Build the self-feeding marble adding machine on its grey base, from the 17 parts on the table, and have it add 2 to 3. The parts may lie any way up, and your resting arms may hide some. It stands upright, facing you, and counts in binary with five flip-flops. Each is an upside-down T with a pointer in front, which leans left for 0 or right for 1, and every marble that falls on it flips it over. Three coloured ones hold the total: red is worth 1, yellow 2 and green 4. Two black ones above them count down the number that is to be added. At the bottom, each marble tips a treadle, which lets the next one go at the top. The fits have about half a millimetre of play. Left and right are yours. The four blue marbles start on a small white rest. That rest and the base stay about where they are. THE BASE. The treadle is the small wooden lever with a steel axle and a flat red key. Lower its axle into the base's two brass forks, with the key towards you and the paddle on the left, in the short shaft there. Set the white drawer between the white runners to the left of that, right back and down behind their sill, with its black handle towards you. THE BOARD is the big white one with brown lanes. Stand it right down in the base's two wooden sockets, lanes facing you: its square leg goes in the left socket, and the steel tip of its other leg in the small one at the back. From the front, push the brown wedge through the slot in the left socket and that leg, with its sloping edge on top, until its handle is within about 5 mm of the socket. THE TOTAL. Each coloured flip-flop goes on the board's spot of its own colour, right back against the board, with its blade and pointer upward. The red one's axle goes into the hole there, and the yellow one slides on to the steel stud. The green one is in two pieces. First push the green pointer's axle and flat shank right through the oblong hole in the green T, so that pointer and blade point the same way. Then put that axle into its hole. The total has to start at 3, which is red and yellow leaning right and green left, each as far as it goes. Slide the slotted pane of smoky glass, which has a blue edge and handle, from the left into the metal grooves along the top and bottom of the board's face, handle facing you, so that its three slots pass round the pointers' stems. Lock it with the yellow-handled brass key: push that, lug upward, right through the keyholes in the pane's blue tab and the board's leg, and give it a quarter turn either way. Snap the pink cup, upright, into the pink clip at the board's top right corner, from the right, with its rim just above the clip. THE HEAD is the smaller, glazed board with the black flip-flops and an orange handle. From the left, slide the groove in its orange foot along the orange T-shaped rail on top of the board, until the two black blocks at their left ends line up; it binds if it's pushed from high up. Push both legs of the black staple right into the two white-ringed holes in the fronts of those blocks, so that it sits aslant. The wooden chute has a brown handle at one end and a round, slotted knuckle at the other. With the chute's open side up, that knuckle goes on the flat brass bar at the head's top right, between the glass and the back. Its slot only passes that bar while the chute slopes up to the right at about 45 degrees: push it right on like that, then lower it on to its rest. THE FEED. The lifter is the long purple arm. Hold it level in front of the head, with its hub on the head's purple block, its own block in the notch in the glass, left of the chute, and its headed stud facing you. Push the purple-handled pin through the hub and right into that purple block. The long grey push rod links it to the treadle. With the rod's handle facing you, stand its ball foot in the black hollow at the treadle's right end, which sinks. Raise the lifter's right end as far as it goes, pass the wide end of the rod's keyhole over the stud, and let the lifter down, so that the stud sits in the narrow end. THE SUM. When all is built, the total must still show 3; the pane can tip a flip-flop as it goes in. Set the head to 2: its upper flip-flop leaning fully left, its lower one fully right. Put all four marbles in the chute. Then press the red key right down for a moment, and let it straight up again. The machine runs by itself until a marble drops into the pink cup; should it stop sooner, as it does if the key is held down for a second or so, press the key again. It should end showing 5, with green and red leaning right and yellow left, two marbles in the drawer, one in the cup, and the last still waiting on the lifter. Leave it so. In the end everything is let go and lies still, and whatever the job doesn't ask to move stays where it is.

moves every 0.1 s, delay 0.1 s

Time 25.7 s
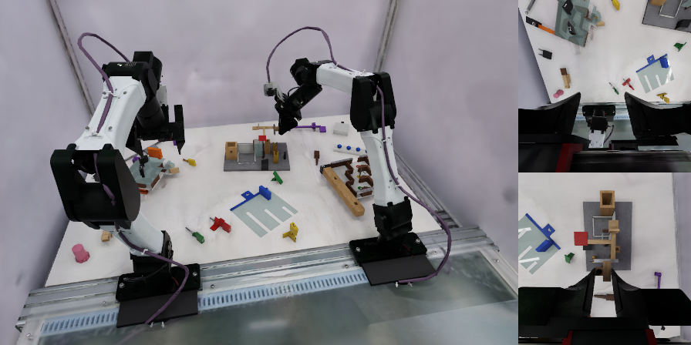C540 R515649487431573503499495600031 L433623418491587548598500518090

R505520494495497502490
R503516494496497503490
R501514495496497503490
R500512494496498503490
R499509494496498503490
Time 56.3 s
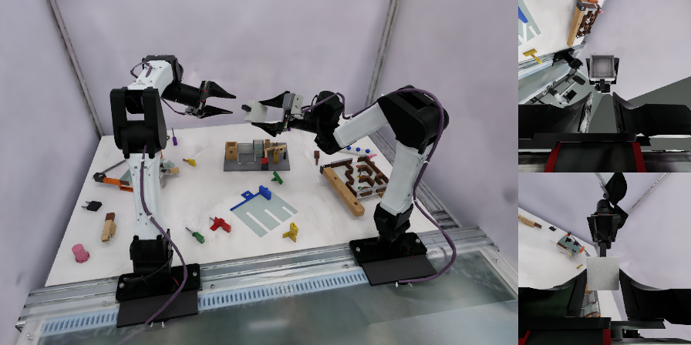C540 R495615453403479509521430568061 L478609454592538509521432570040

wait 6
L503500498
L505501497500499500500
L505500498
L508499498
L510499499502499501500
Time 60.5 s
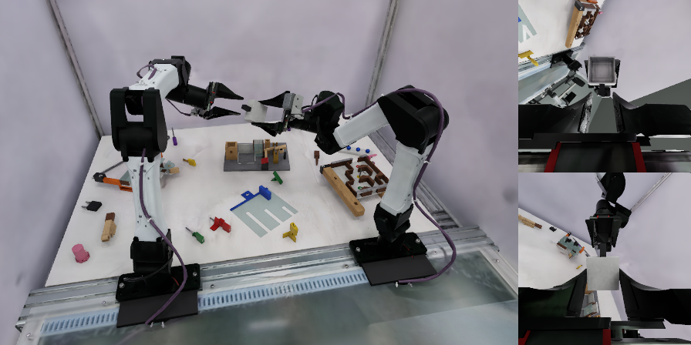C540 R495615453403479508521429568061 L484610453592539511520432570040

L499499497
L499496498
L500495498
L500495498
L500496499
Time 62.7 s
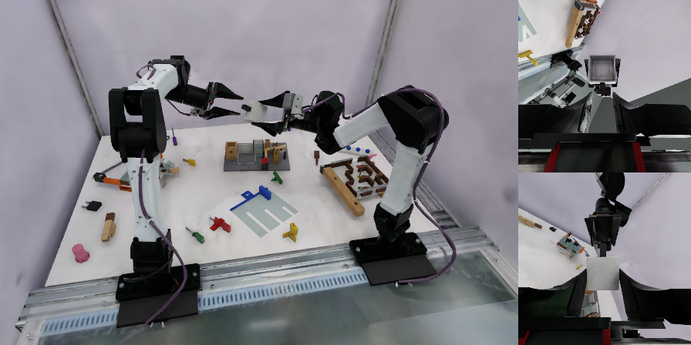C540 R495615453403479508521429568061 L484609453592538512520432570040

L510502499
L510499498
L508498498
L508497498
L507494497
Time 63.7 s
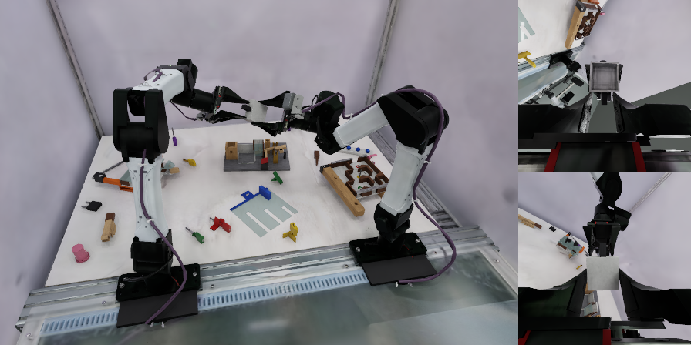C540 R495615453403479508521430568061 L488612454592539511520434572040

L502492495
L502492495
L501494497
L500498499
hold
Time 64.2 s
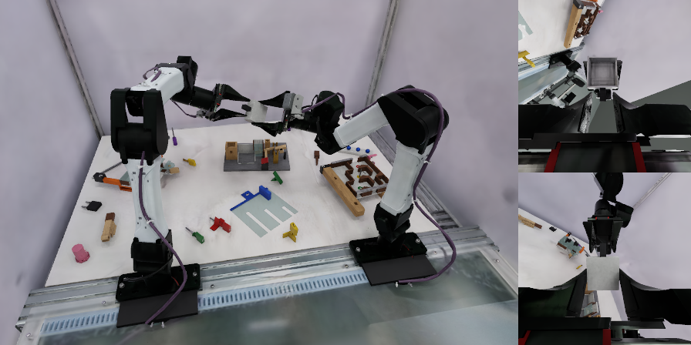C540 R495615453403479508521430568061 L488610452592538512520431570040

L500502501
L500502501
L500502501
L500502501
L500502501
L500502501
L500502501
L500502501
L500502501
L500502501
L500502501
L500502501
L500502501
L500502501
L500502501
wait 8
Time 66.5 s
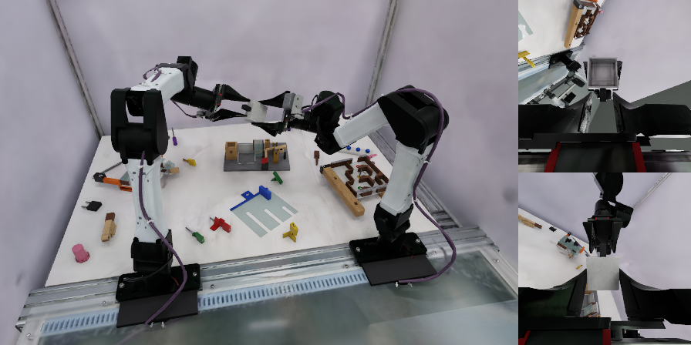C540 R495615453403479508521430568061 L488610452592539512520432570040

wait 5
L500500500500500500460
L500500500500500500460
L500500500500500500475
L500500500500500500489
L500500500500500500489
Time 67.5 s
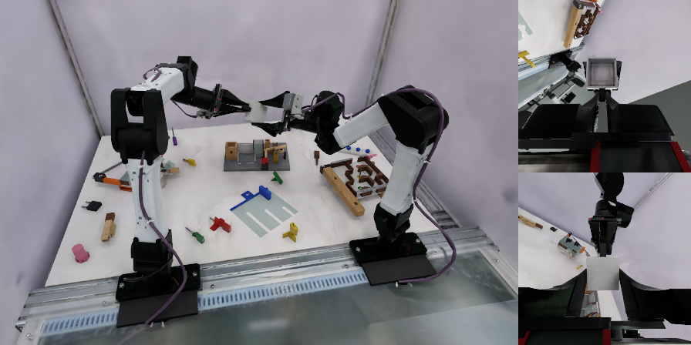C540 R495615453402479508520430568061 L488610452592538512520432570012

L500500500500500500489
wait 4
R500500500500501500529
R500499500500501500529
R500500501500501500527
R500500500
hold
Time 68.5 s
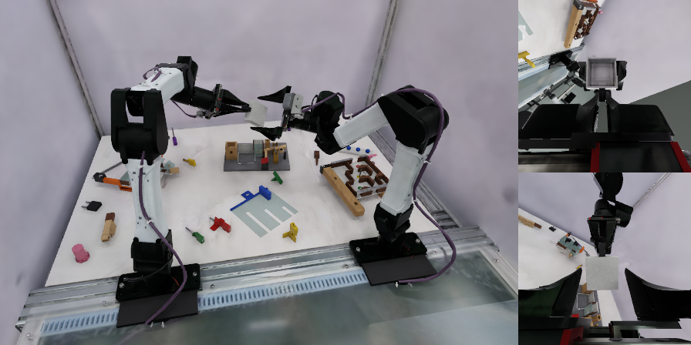C540 R495615454403479509521430568088 L488610452591539512520432570012

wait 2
R508498496
R515497494501500501500
R516497493
R518500491
R516502491
R515504490498497500500
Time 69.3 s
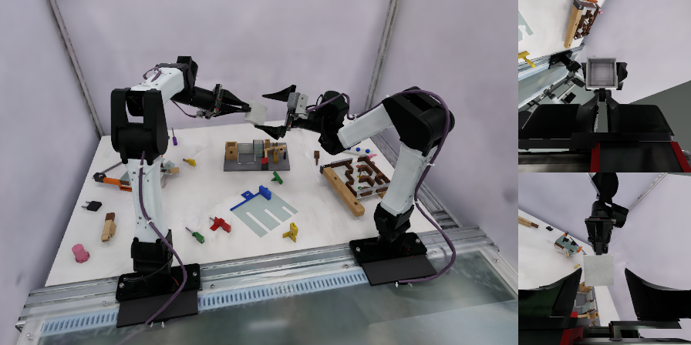C540 R498613453403477511524429566088 L488610452591539512520432570012

R514505489498497499500
R512505490498496499500
R512506490498497499500
R511507492498497498500
R510509492497497498500
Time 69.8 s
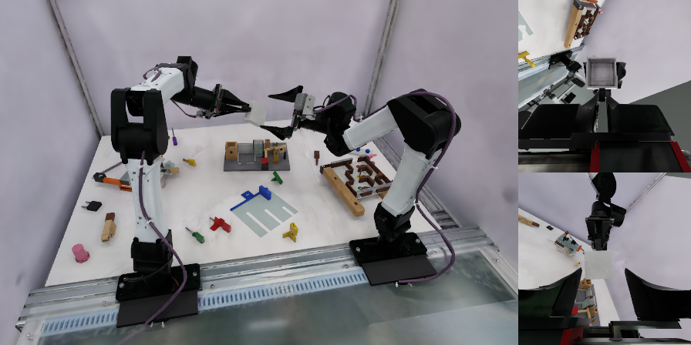C540 R502614452403477511524429566088 L488610452591539512520432570012

R507507492498497498500
R505507492497497498500
R503507492497497498500
R503507493497497498500
R503508494497497498500
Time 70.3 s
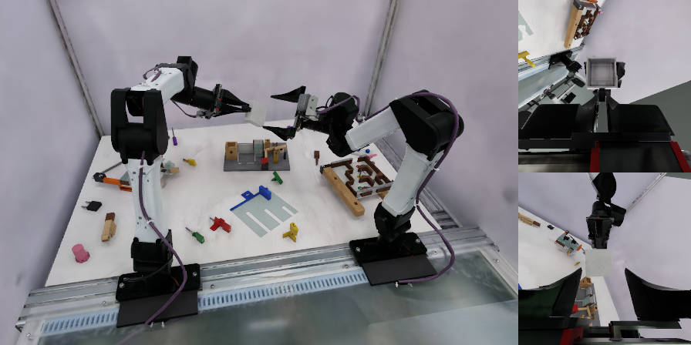C540 R504613452403477510524428565088 L488610452591539512520432570012

R502509494496497498500
R502508495497498499500
R501505496497498499500
R501502498
hold
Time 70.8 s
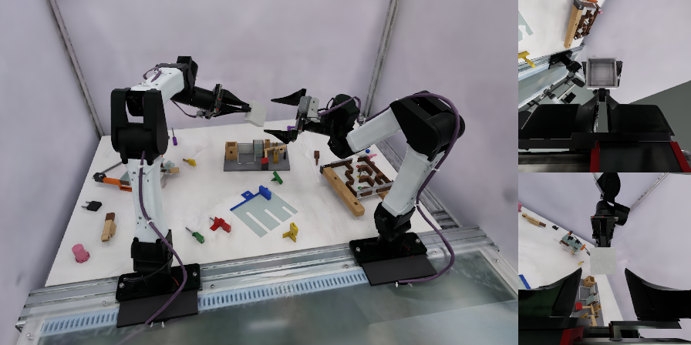C540 R505615450403479509521430568088 L488610452591539512520432570012

hold
hold
R499501501
R499501501
hold
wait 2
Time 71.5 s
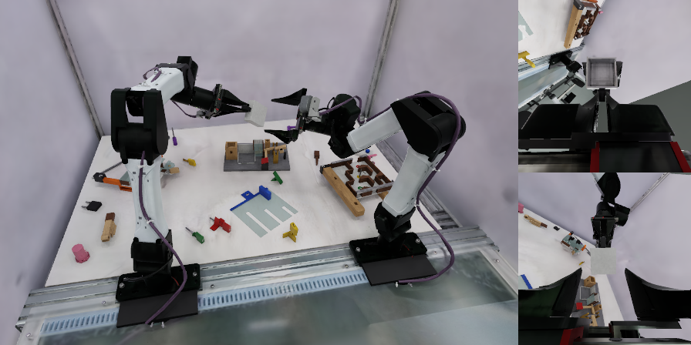C540 R505615450403479508521430568088 L488610452591539512520432570012

hold
hold
R509501505495506500500 L500507499504501505490
R519503508489512500500 L501514498508501510490
R528504508484518500500 L501518499511501513490
R535503508482521501500 L500520501513501515490
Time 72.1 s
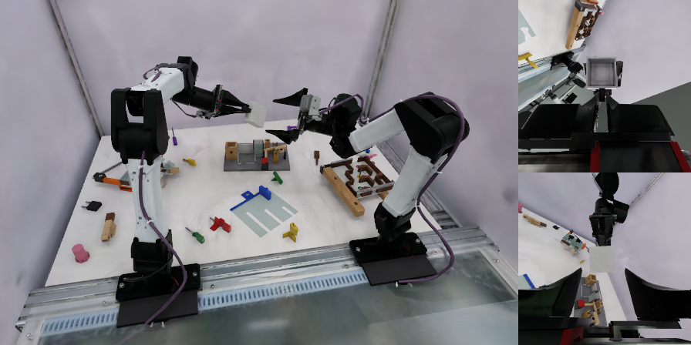C540 R508615450403480516525434571088 L489612452590542512523430568012

R536506509480522501500 L499519502515501515490
R537513512478523501500 L497518503516500515490
R537519513476523500500 L497522504518500518490
R537521513476523500500 L497524505521500521490
R537514513477523501500 L496522506525501524490
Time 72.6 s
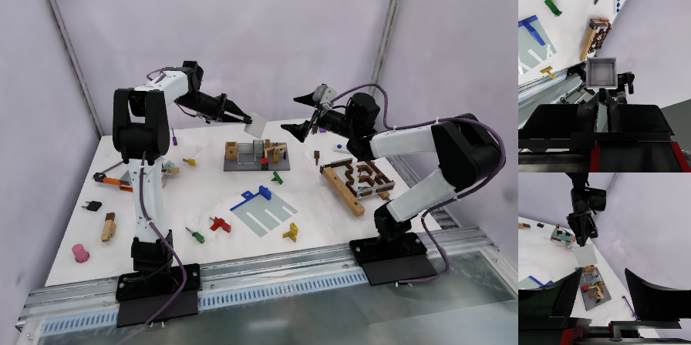C540 R521613451411483542544449574088 L489622452583554515536430561012

R537506512479523502500 L495520507527501525490
R537507511479522502500 L493517509529501525490
R538506511479522502500 L492516511530501525490
R538505510479522502500 L491516513530500525490
R538506509479522502500 L491516515530500525490
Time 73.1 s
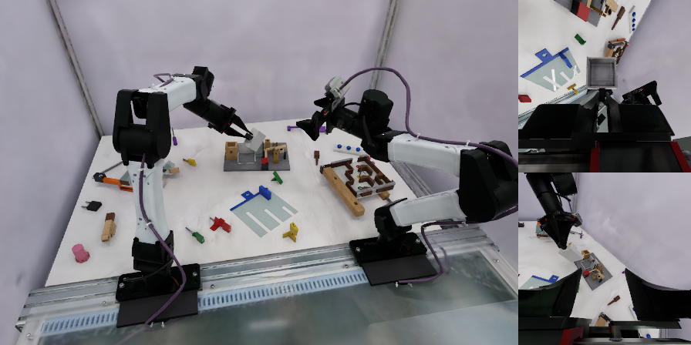C540 R532613453423492564562465570088 L490634451569569522554431547012

R538507507479522502500 L491515516530500525490
R539508506479522502500 L490513518530500525490
R539508505480522501500 L490511520531500525490
R539506504480522502500 L489509522531499525490
R539507504480522501500 L489508523531499525490
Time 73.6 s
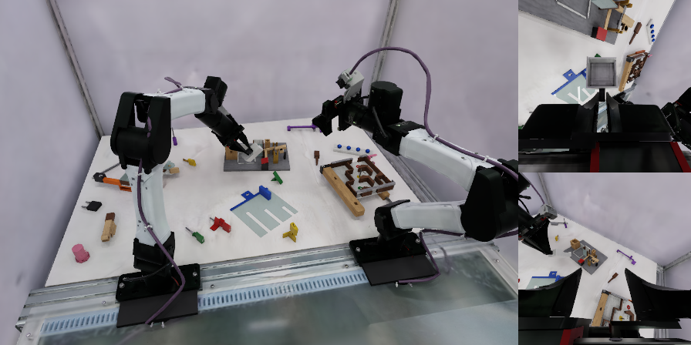C540 R546614455442509581579481558088 L489647451550579535574440531012

R539509504480522501500 L489506525532498525490
R539509503480522501500 L489505526532498524490
R538509502480521501500 L489503527532498524490
R535508501481520502500 L489507527530498524490
R531506500484518502500 L489510528528498523490
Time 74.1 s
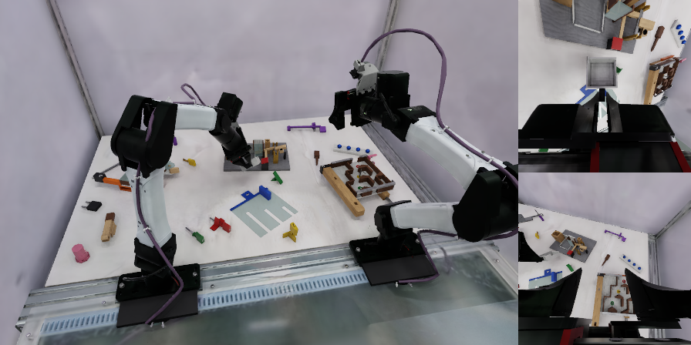C540 R561616457467531589593494536088 L489661451528581551590460514012

R522505499488513501500 L490504527525498518490
R517504499490510501500 L490504527525498519490
R514502499492508501500 L490506527526498520490
R510499501495506501500 L492502524522497516490
R506497503498504501500 L492502522521497516490
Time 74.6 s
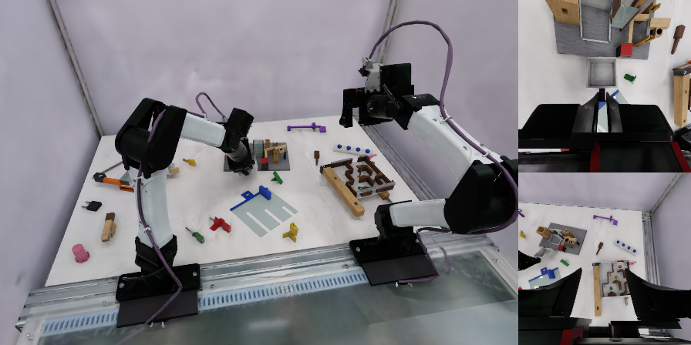C540 R568618455478543588597499525088 L488669453515576564597476505012

R502495504 L492497524521496514490
R501494505 L492494523521496513490
R501493506 L493496519519496513490
R500492507 L493494519518496512490
R500492506 L493492519517496511490
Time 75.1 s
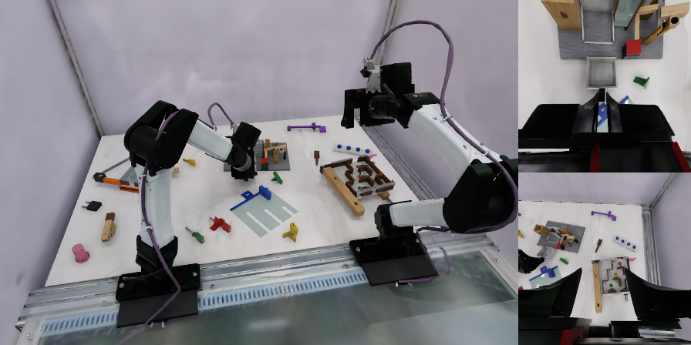C540 R568619455480545587597500523088 L487675454507569572599490501012

R500493505 L493490518516496509490
R500494503 L493488518516496508490
R500495503 L494487519517495508490
R500496503 L494487520518495508490
R500496502 L494487522518494507490
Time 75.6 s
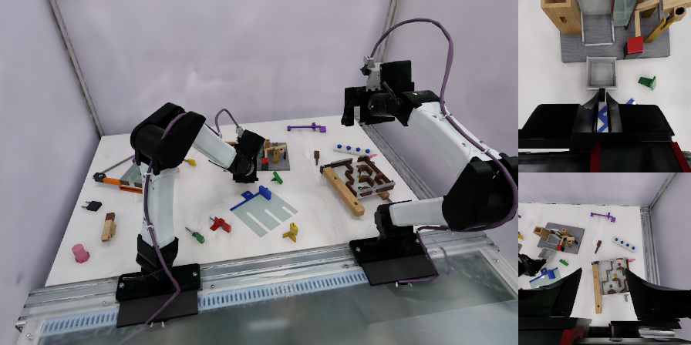C540 R569618456480544587598500522088 L487677454501563578600500498012

R499498501 L494485522516495505490
L496484521514495503490
L495483521513496502490
L495482521512496502490
L495482521512496502490
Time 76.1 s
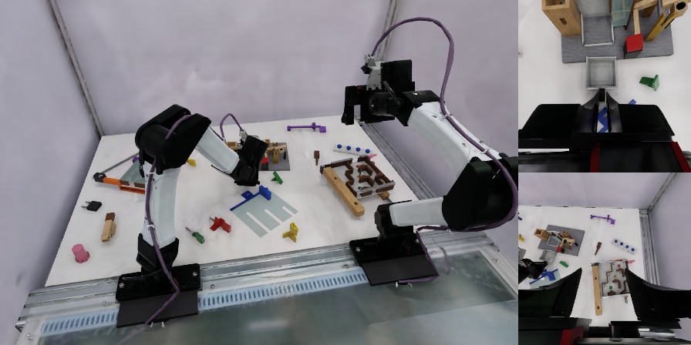C540 R569617456480543588598500522088 L488678454500559580600503498012

L495482521512496502490
L495482521512496502490
L495481521512496502490
L496486516509497501490
L497491511506498501490
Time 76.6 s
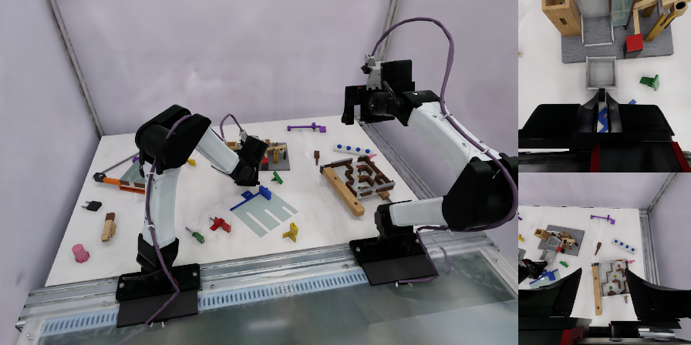C540 R569617456480543588598500522088 L488678454500559581600503498012

L499495505503499500490
L500499500500500500490
L499498494
L497496488
L495495484
L494493481
L495492483
L495491489501498501490
L494490491502497501490
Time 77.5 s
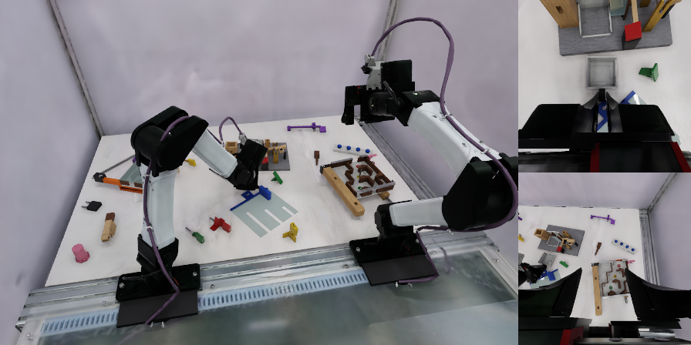C540 R569617456480543588598500522088 L488679449502560580600502496012

L494490492502497502490
L493489490502497502490
L493489490503496502490
L492489492503496502490
L492489495503496501490
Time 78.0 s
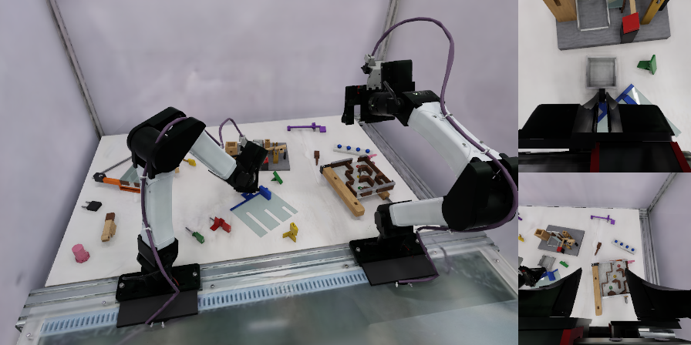C540 R569617456480543588598500522088 L488679445503561579600502495012

L492489499503495502490
L492489500504495502490
L492489501504496502490
L492489501504496502490
L492489502504496501490
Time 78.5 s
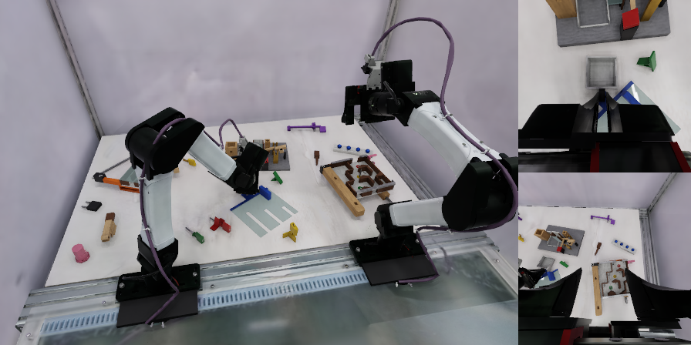C540 R569617456480543588598500522088 L488679444502562579600502495012

L495490504504496501490
L498491506504497500490
L501493505503498499490
L502494505502499498490
L503495504502500498490
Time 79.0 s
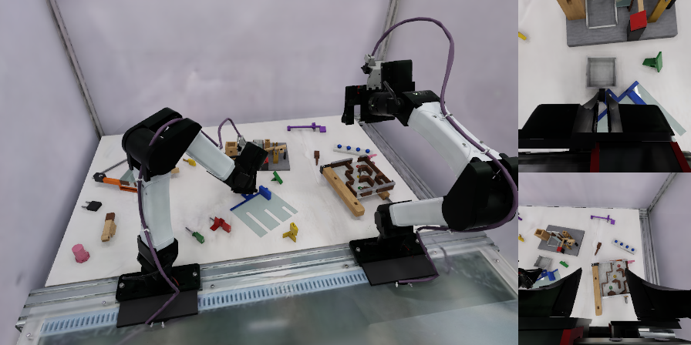C540 R569617456480543588598500522088 L485677444498560580600506499012

L504495504
L504496504
L504496504
L504496503
L503497503
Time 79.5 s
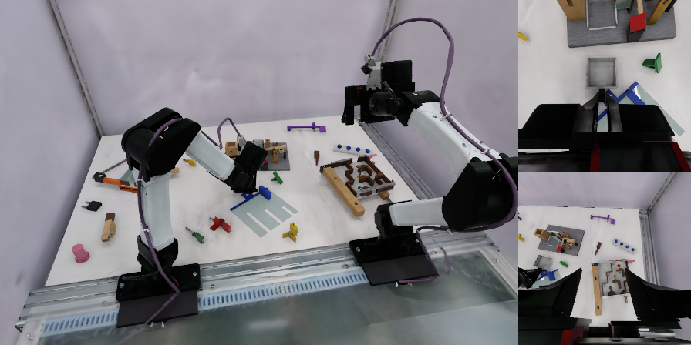C540 R569617456480543588598500522088 L485677444498560580600505499012

L503497503
L502498502
L502498502
L501499501
hold
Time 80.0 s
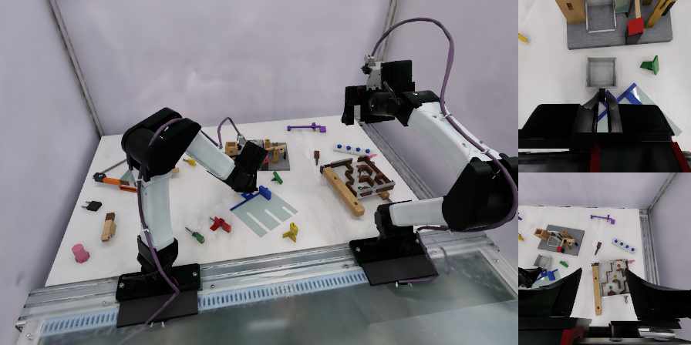C540 R569617456480543588598500522088 L486676445499559581600504499012

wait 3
L498487509502499500490
L496472519504497500490
L497473521504498501490
L496482517503499502490
L494498509500499504490
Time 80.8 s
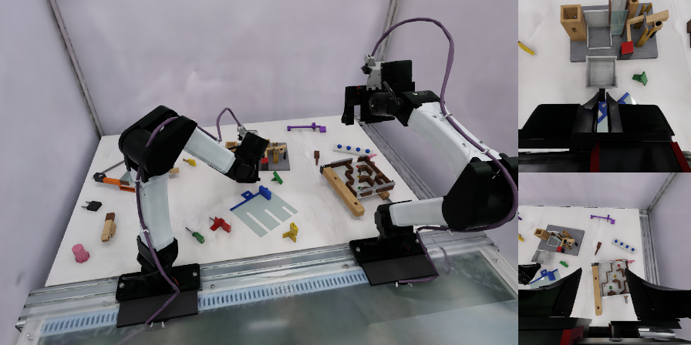C540 R569617456480543588598500522088 L488667451500553585600499501012

L494509504498500505490
L495510506498500505490
L495511505498500505490
L495513503497500505490
L496514500497500504490
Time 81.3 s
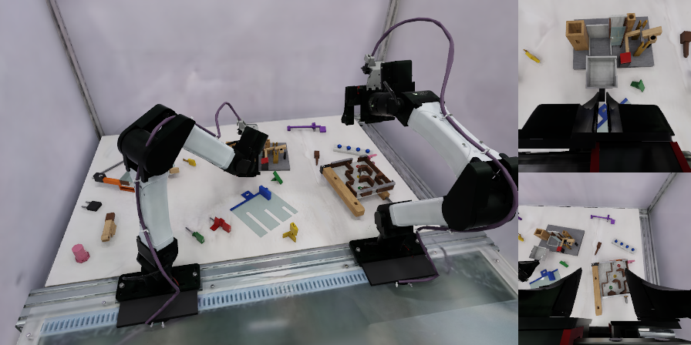C540 R569617456480543588598500522088 L488666453499552585600500501012

L496514500497500504490
L496513500497500504490
L496513500497500504490
L496512500497500503490
L497508500
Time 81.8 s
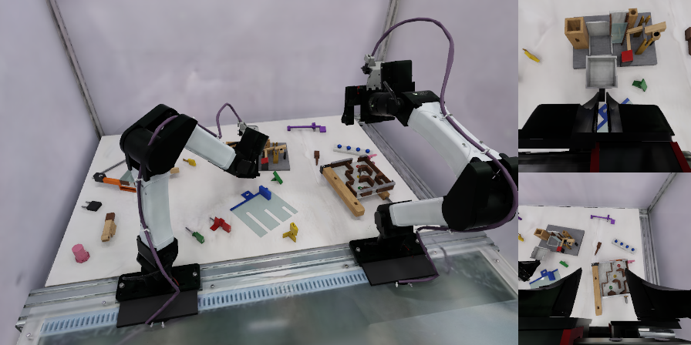C540 R569617456480543588598500522088 L487668453498554584600502500012

L498503500
hold
L500502506501500501490
L499504511503499501490
L499505515504498501490
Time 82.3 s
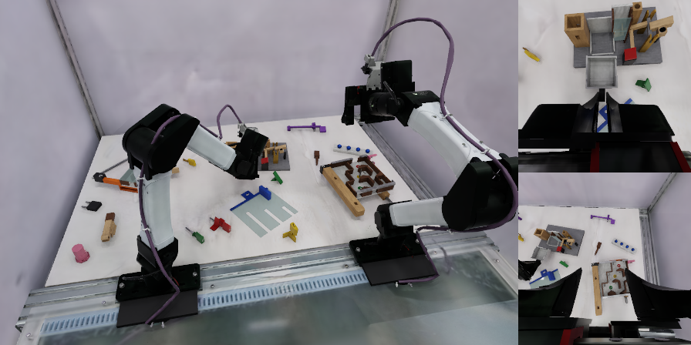C540 R569617456480543588598500522088 L487669454497554584600504501012

L498504515504498500490
L499499513504498500490
L500497511505498499490
L501499509504499499490
L501503508504499499490
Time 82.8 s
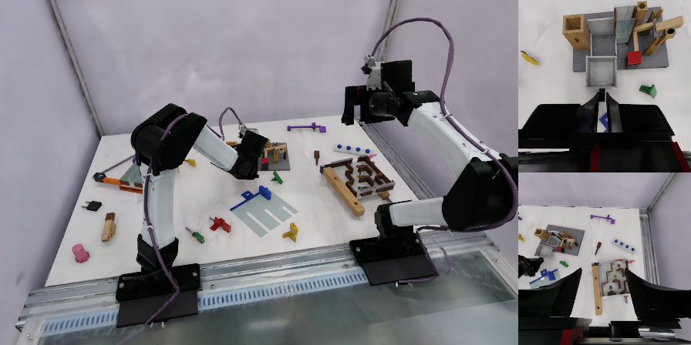C540 R569617456480543588598500522088 L486672457496553585600505501012

L499505507503499499490
L499504506503499499490
L499501504
L500500502
hold
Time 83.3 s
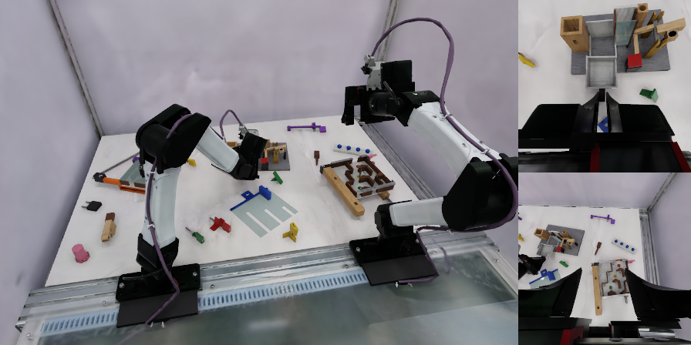C540 R569617456480543588598500522088 L486674459496552586600505502012

hold
L498502500
L498502500
L498502499
L498502499
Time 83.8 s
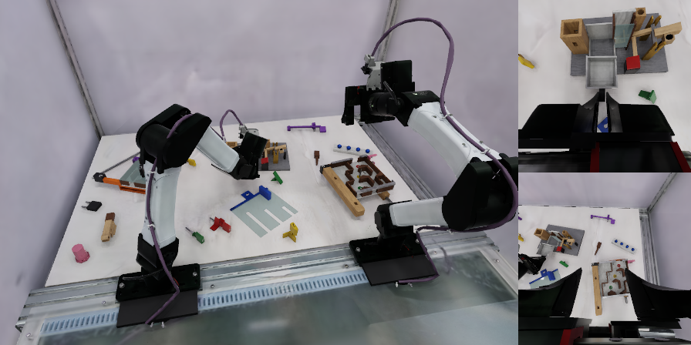C540 R569617456480543588598500522088 L487673460497550586600504502012

L497503498
L497503498
L497504497
L497503498
L498502498
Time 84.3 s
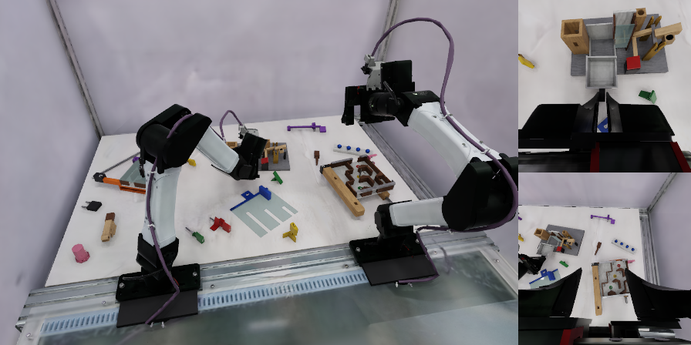C540 R569617456480543588598500522088 L487674460496550586600504502012

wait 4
L500500503499500500490
L500501506498499500490
L500501507
L502500509496500500490
L504496511496500499490
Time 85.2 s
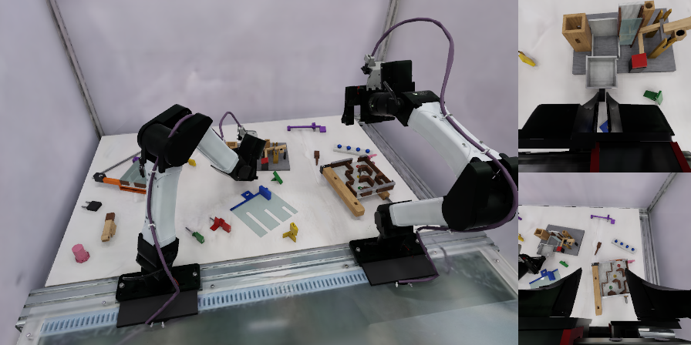C540 R569617456480543588598500522088 L485676460494552585600506503012

L506494511497501499490
L506496508498501498490
L507499503498502498490
L507499502498502498490
L507498502498502498490
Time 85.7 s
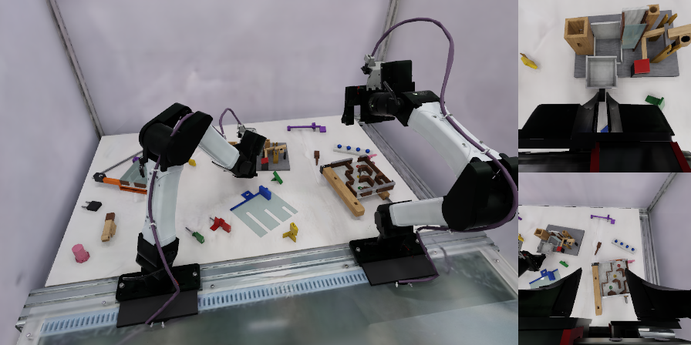C540 R569617456480543588598500522088 L484675462492553584600507505012

L507497502499502498490
L507496503
L507496503
L505497502
L503499501
